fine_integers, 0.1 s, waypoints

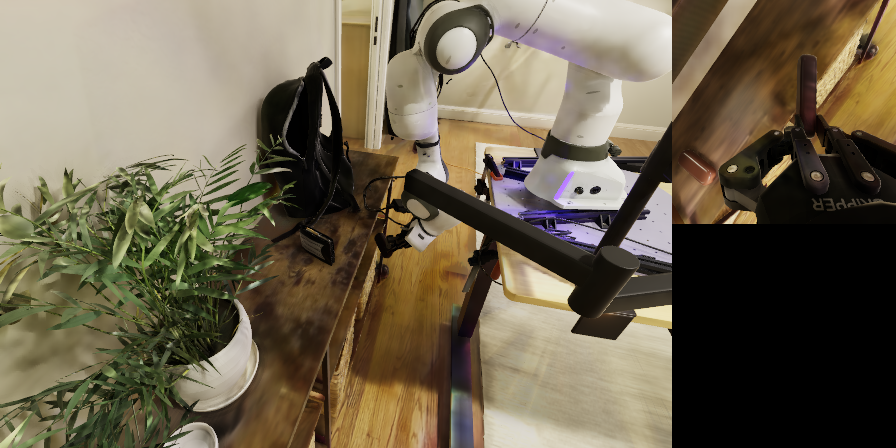R 381 -27 -124, 51 -25 -83, -77 -55 -31, 21. Camera 340 848 656, 20 -76 -62, -97 -26 0
38064,-2714,-12441,-25812,14644,-9151,2120

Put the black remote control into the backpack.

36228,-2557,-4123,-24432,17198,-8698,74
